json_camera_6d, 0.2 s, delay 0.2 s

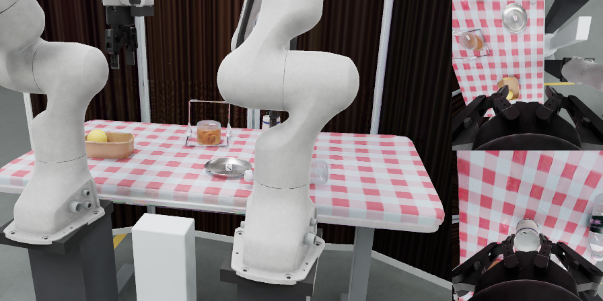R 144 -91 1470, 1 94 35, 8 35 -93, 57. L -285 -238 1278, -1 95 30, -25 29 -92, 85. Camera 518, 0 -94 -34
{"right": {"position": [0.144, -0.091, 1.470], "rotation": [0.996, -0.038, 0.076, 0.084, 0.352, -0.932], "gripper": 0.057}, "left": {"position": [-0.285, -0.238, 1.278], "rotation": [0.967, 0.089, -0.239, -0.255, 0.288, -0.923], "gripper": 0.085}}

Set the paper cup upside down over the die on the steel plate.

{"right": {"position": [0.090, -0.103, 1.398], "rotation": [0.996, -0.025, 0.084, 0.088, 0.331, -0.939], "gripper": 0.057}, "left": {"position": [-0.285, -0.238, 1.278], "rotation": [0.967, 0.089, -0.239, -0.255, 0.288, -0.923], "gripper": 0.085}}
